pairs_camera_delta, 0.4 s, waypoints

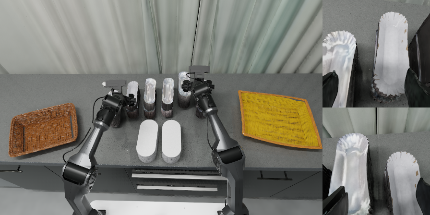R 169 -111 1022, 6 -22 97, 100 2 -6, 73. L -184 -42 990, -3 -17 98, 100 -4 2, 74. Camera 986, -2 -56 -83

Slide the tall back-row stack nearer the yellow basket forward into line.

R: position x=-46 y=+0 z=+12 rotation rx=+1.4 ry=-1.2 rz=+0.6 grip=-1 | L: position x=-63 y=+31 z=+3 rotation rx=-4.4 ry=+0.7 rz=-1.4 grip=+1
